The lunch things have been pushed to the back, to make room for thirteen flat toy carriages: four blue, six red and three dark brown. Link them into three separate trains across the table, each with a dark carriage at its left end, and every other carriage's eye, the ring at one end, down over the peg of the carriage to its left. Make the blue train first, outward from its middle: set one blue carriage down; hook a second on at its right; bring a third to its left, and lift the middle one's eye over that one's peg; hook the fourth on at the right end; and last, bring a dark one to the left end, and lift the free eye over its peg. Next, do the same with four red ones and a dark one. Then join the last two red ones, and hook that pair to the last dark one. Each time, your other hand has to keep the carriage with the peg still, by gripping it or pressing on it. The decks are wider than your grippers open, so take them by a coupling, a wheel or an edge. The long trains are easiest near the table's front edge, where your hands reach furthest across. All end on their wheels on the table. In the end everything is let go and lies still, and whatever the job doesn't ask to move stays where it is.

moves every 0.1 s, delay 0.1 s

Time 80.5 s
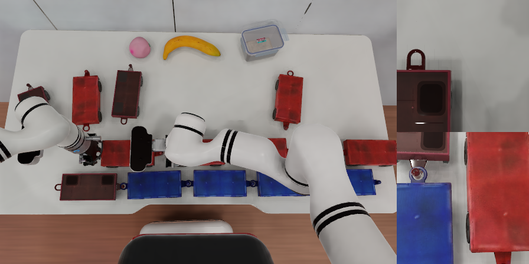C574 R482708291482598508497491600035e545612270 L432707291500600499498501600021e399605256

R500501501500500499465
R499500500500500500477
R499500499499500500480
R500500499500500500480
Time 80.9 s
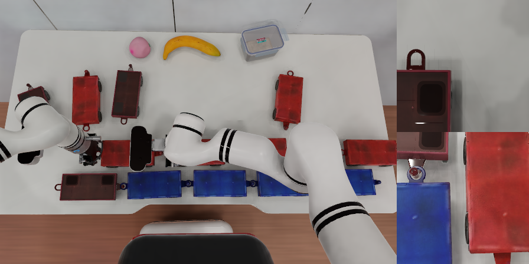C574 R482708292482598508498491600021e545612270 L432707291500600499498501600021e399605256

R500500500500500500480
hold
hold
hold
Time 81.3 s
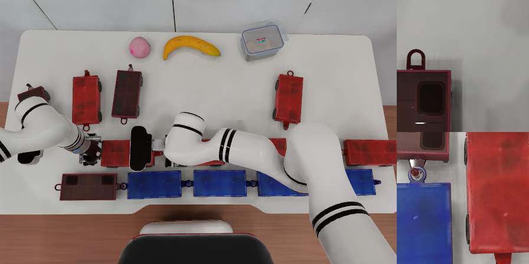C574 R482708292482598508498491600021e545612270 L432707291500600499498501600021e399605256

hold
R500496500
R500492500
R498488500
R497486501
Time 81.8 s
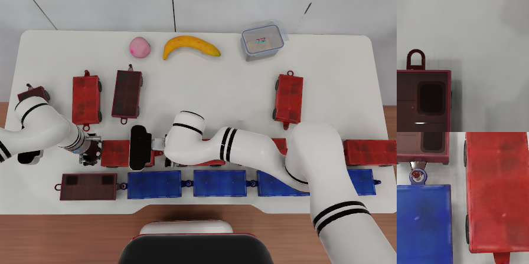C574 R482705292482598508498492600021e544611271 L432707291500600499498501600021e399605256

R491491501
R486497501e484490503
R487501499e485491502
R490501500
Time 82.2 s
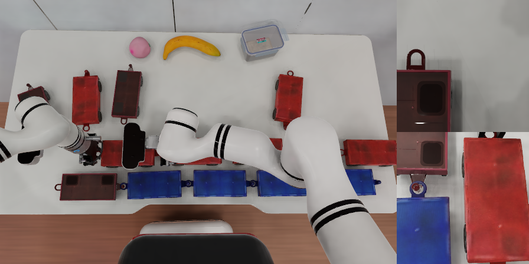C574 R478703292482598508498491600021e542608271 L432707291500600499498501600021e399605256

R497506500
R498510499
R500510499
R500509500
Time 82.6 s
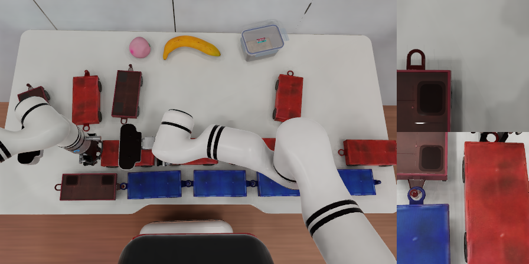C574 R477706292482598508498491600021e539608271 L432707291500600499498501600021e399605256

R500505500
Re498496502
Re499495503
hold
